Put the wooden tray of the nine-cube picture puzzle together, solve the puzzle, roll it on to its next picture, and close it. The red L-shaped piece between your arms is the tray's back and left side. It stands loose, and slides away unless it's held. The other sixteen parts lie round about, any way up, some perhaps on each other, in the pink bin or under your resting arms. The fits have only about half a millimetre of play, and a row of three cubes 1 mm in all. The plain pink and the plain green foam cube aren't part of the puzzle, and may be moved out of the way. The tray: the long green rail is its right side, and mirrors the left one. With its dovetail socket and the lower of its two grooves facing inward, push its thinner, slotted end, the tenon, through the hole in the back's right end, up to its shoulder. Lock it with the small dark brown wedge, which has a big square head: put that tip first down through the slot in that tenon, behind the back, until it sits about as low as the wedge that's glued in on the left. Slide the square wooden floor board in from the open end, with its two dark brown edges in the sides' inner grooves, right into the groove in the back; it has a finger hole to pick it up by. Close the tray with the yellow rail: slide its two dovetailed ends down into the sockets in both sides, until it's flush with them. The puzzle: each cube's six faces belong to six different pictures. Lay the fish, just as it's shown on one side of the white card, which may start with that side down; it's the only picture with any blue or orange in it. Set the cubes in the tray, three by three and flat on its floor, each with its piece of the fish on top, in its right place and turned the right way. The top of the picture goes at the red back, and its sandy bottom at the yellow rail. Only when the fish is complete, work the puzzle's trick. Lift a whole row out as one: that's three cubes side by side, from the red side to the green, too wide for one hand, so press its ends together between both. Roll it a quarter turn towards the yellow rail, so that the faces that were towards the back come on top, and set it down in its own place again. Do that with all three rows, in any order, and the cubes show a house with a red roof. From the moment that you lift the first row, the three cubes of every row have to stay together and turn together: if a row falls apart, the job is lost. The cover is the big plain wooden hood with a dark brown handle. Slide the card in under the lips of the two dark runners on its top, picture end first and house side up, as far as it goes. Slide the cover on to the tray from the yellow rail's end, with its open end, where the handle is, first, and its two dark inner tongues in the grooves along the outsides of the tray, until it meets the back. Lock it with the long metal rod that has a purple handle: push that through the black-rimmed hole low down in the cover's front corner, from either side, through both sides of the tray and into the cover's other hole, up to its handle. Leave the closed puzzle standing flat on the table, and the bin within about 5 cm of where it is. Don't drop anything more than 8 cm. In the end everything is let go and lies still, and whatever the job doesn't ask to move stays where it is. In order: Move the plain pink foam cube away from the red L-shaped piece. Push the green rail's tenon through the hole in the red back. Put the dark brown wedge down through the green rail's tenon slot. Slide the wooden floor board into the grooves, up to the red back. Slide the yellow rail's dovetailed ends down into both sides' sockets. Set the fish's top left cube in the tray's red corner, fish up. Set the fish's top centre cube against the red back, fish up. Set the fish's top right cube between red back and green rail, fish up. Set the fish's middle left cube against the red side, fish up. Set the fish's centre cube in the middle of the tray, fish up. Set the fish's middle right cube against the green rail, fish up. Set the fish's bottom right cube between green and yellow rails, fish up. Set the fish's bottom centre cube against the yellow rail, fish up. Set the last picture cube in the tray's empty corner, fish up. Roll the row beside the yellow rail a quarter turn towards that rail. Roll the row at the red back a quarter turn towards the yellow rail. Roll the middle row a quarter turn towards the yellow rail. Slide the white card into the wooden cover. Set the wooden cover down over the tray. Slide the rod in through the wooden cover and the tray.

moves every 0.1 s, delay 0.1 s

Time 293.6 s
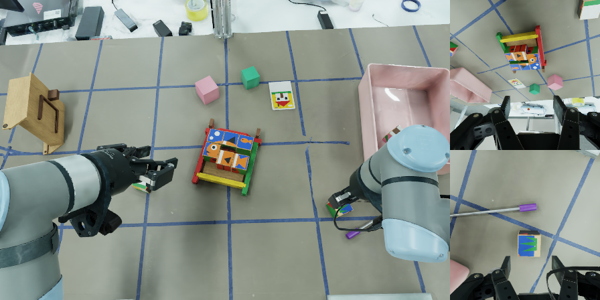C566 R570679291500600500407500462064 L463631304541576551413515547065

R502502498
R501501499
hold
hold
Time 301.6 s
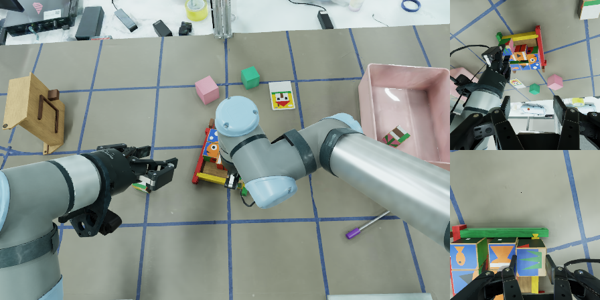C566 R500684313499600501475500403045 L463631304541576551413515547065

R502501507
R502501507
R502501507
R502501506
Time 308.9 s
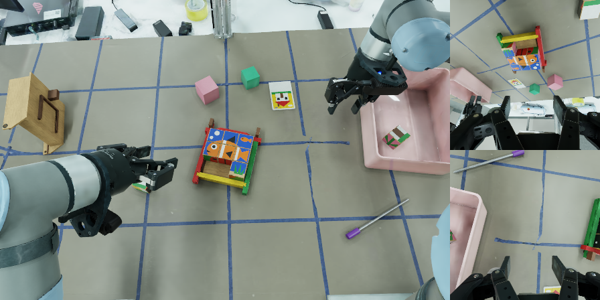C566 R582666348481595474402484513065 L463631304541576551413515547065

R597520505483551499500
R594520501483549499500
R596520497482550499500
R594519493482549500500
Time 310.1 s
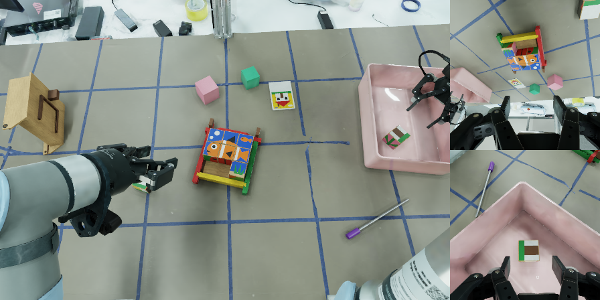C566 R626674346459587472443500582065 L463631304541576551413515547065

hold
hold
hold
hold
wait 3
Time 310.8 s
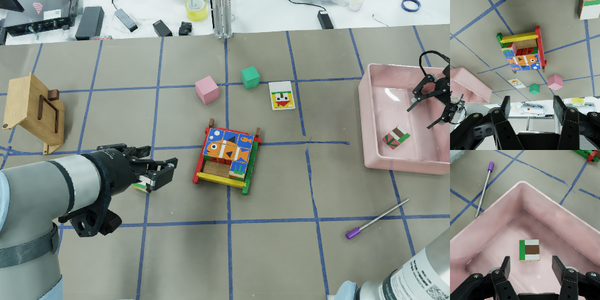C566 R626675346459587472443500582065 L463631304541576551413515547065

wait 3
R495517497
R486550490
R481566486
R482558487
R486541490
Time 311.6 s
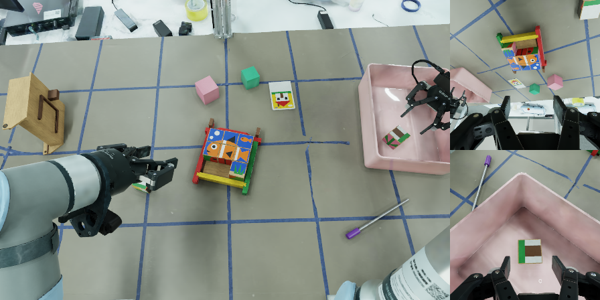C566 R623687344459587472443500582065 L463631304541576551413515547065

R491524493
R495512496
R497506498
R498503499
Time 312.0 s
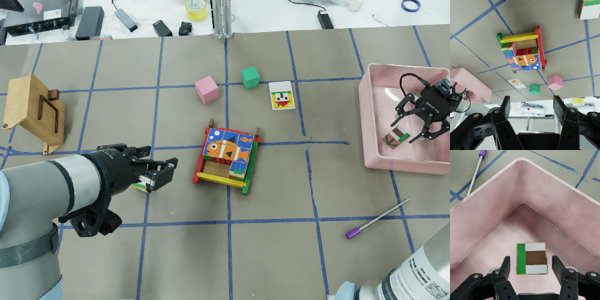C566 R622691343459587472443500582065 L463631304541576551413515547065

R498502499
R498501499
hold
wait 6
R500499500500499500460
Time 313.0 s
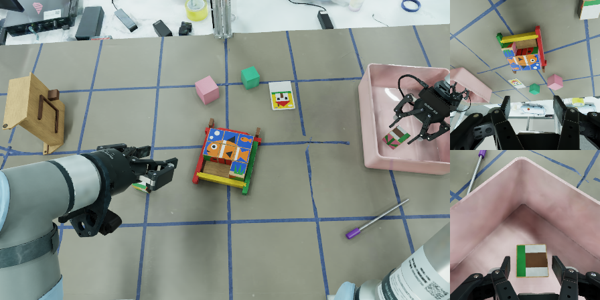C566 R621691342459587472443500582065 L463631304541576551413515547065

R501499500500499500460
R501499500500499500460
hold
R501500501500500500460
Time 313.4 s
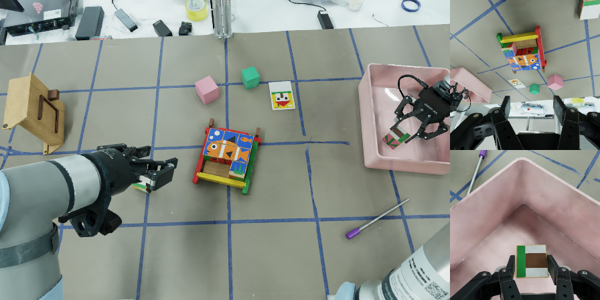C566 R621691342459587471443500582045 L463631304541576551413515547065

R501500501500500500460
R500500500500500500460
R500500500500500500460
hold
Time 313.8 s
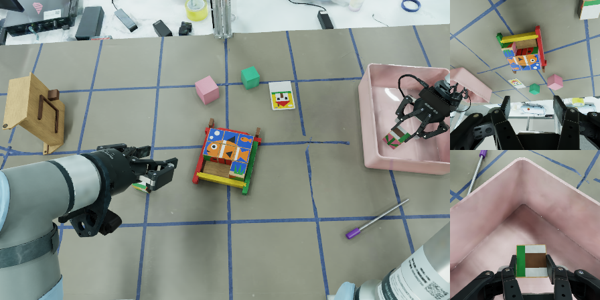C566 R621691342459587471443500582045 L463631304541576551413515547065

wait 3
R500491500
R500481500
R497462499
R494444499
R483431495
R474422493
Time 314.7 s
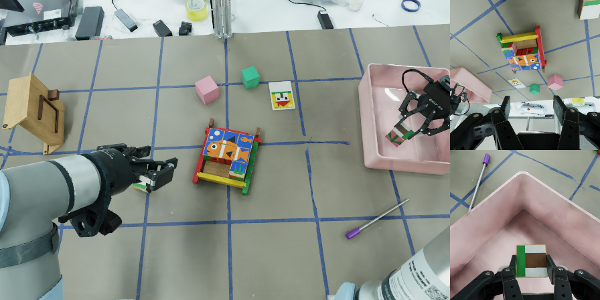C566 R619680342459586471443500582045 L463631304541576551413515547065

R465418490
R470436491
R467435490
R476454493
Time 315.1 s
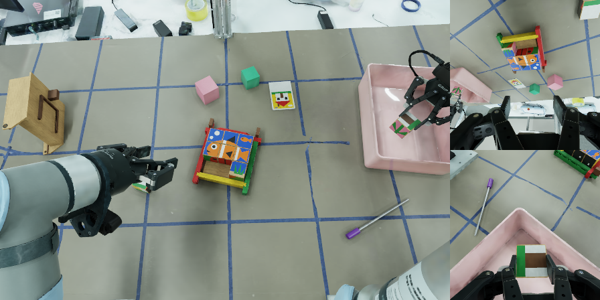C566 R613664340459586471443500582045 L463631304541576551413515547065

R483468495
R490481497
R495489499
R497494500
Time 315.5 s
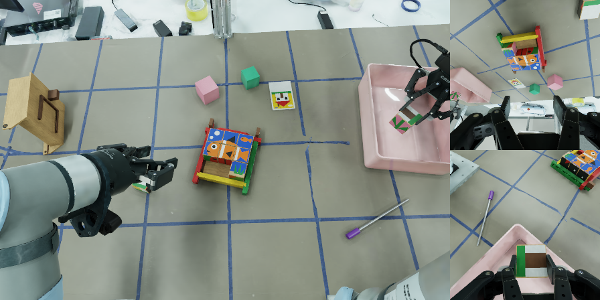C566 R609657338459586471443500582045 L463631304541576551413515547065

R499496500
R499498501
R500498501
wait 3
R497499500500501500490
R490500499497504501490
R478502497494507502490
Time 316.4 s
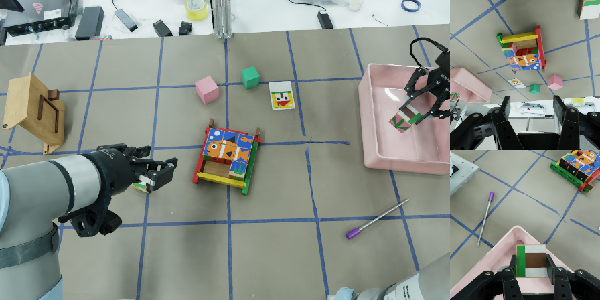C566 R608656338458586471443500582045 L463631304541576551413515547065

R463504494490512504490
R448506490485516505490
R434507487480520506490
R422507483475524506490
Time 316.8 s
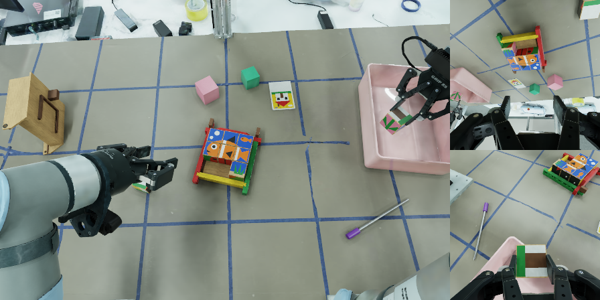C566 R599657337453582469452506587045 L463631304541576551413515547065

R413506480470527506490
R405504477465530505490
R401502473460531504490
R398500471456532502490
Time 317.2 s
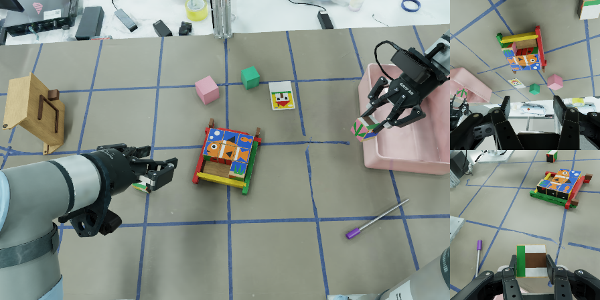C566 R577658333441571462472527592045 L463631304541576551413515547065

R398497468452531501490
R400495467449530499490
R403493466448528497490
R408492466447526495490
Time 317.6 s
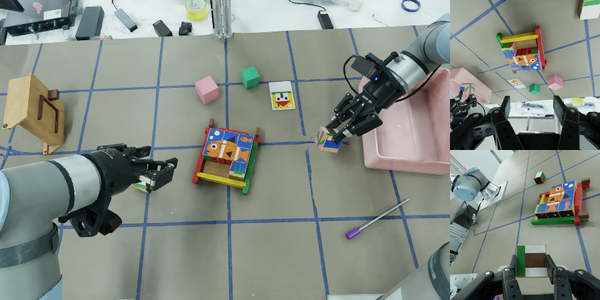C566 R553657325429553454495561579045 L463631304541576551413515547065

R414491467448524493490
R422491469450521492490
R430491472453518492490
R440492475457516492490
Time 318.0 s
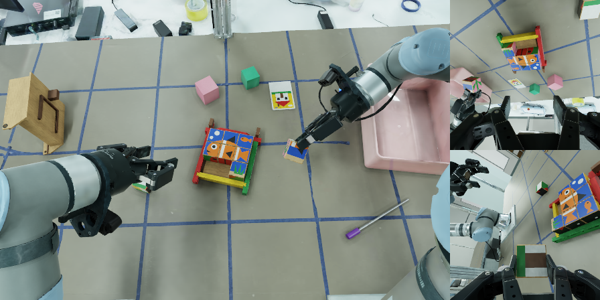C566 R531654317421535449513590542045 L463631304541576551413515547065

R449493478462513493490
R460495482469510494490
R471497487477507495490
R482499492485504497490
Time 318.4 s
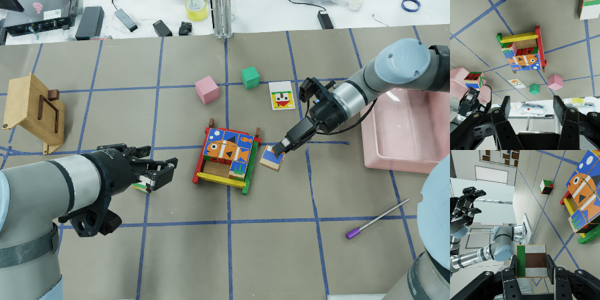C566 R521653313418525449520597516045 L463631304541576551413515547065

R490500495491502498490
R495500497496501499490
R497501498
R499501499
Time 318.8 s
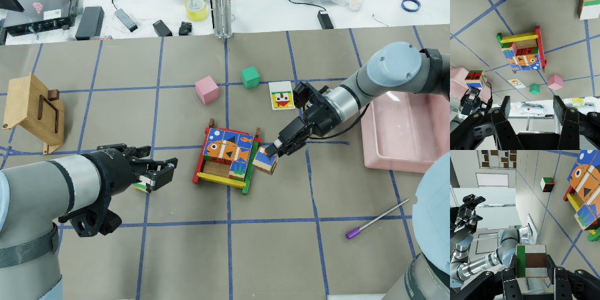C566 R518653312418523448521597509045 L463631304541576551413515547065

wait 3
L504501501
L518504506
L540508511499501501500
L567514516
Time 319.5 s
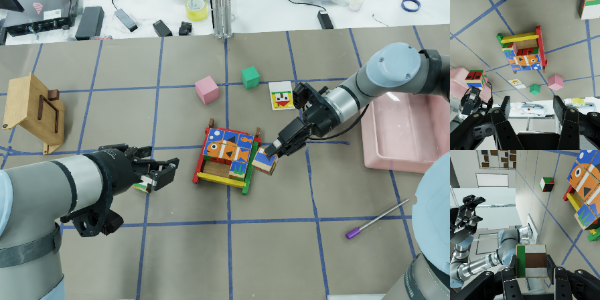C566 R518653312417523448521597509045 L467632305541576551413515547065

L594521516
L616527510
L627532501
L601526497
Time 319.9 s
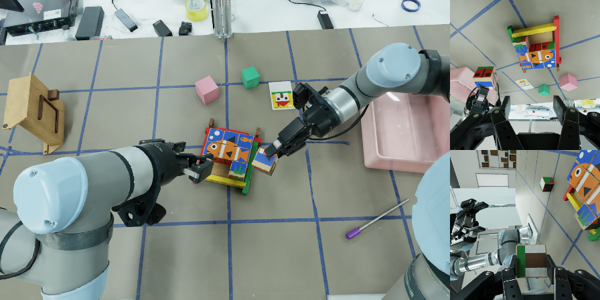C566 R518653312417523448521597509045 L492638308540577550413514548065

L592525490502499499500
L571520489
L549514491
L531508494
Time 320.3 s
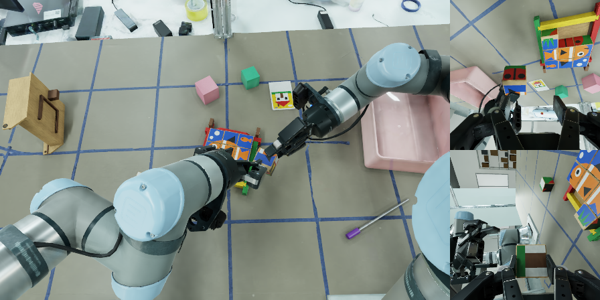C566 R518653312417523448521597509045 L509643306540576551413514548065

L517504497
L508502499
L504500500
L502500500
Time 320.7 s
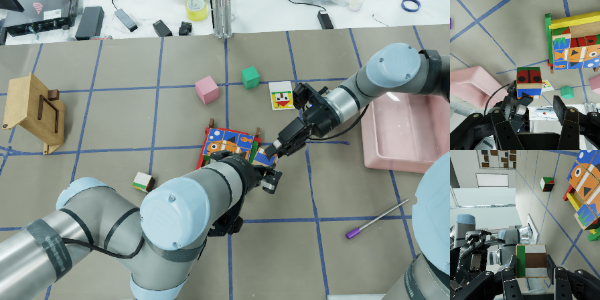C566 R518653312417523448521597509045 L513644305540576551413514547065

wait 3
L505507506
L513523516
L517532521
L515528519
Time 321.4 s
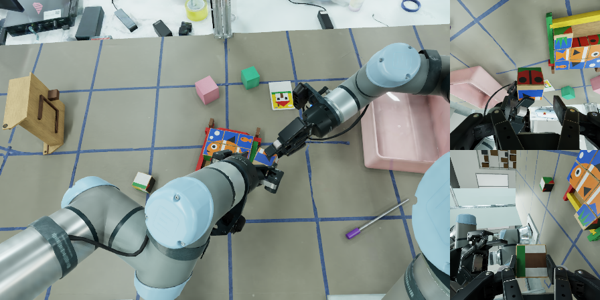C566 R518653312417523448521597509045 L515648308540576551413514547065

L511521513
L506512508
L503506504
L502502502
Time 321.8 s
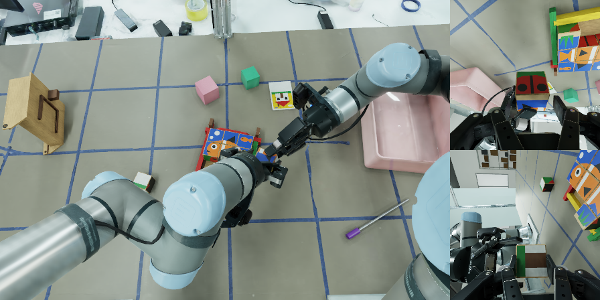C566 R518653312417523448521597509045 L517652310540576551413514547065

hold
hold
hold
hold
L500500500500500499460
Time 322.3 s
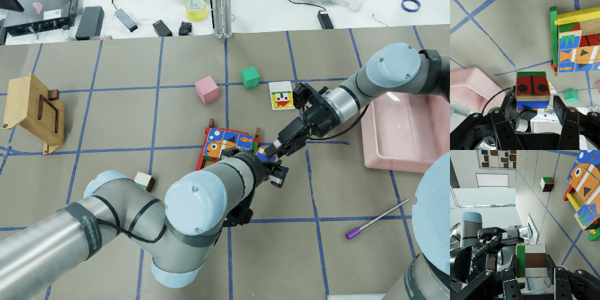C566 R518653312417523448521597509045 L518652310540576551413514547065

L500500500500500499460
L499501500500500499460
L499501500
L499502500500500500460
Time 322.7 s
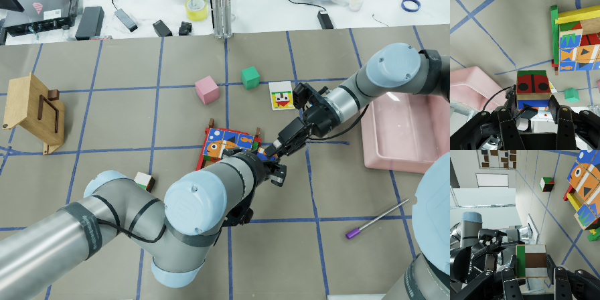C566 R518653312418523448522597509045 L518651311541575552413515547045

L500502499500500500460
L500502499500500500460
L499502499500500500460
L499502499
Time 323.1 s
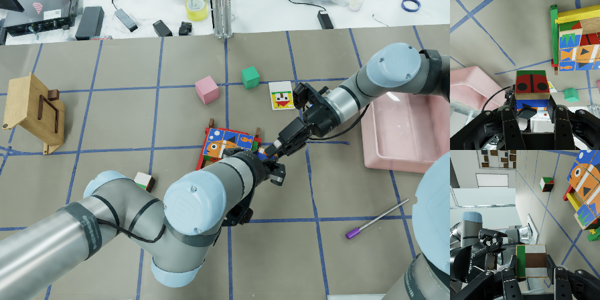C566 R518653312417523448522597509045 L518651311541575552413515547045

L499502499
L499502499
L499502499
L499502499
L499502499
L500502499
L500502499
L500502499
L500502499
L500502499
L500502499
R499500500499500500514 L500502499
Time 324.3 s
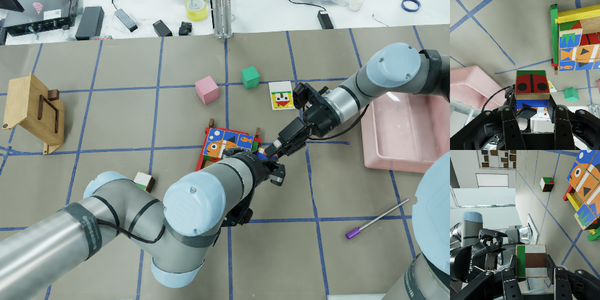C566 R518653312417523448521597509045 L518651311541575552413515547045

R499500500499500500514
R499500500499500500514 L500502499
R500500500499500500514 L500502499
R500500500500500500513
